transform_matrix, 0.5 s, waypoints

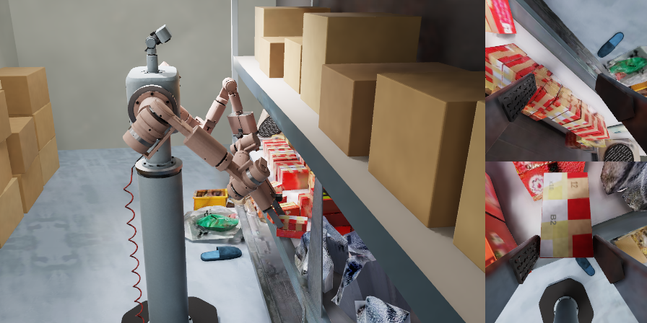R 459 -177 58, 51 -20 -84, -35 -93 0, 68. L 429 406 161, 29 -3 -96, -64 74 -21, 82. Camera 85 -1768 893, 13 93 -34, 99 -14 0
right matrix: 0.782 -0.355 0.512 0.459 -0.295 -0.935 -0.197 -0.177 0.548 0.003 -0.836 0.058; gripper: 0.068
left matrix: -0.718 -0.635 0.285 0.429 -0.669 0.742 -0.031 0.406 -0.192 -0.213 -0.958 0.161; gripper: 0.082

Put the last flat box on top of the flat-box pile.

right matrix: 0.786 -0.343 0.515 0.452 -0.284 -0.940 -0.192 -0.169 0.549 0.005 -0.836 0.082; gripper: 0.078
left matrix: -0.718 -0.635 0.285 0.429 -0.669 0.743 -0.032 0.406 -0.192 -0.214 -0.958 0.161
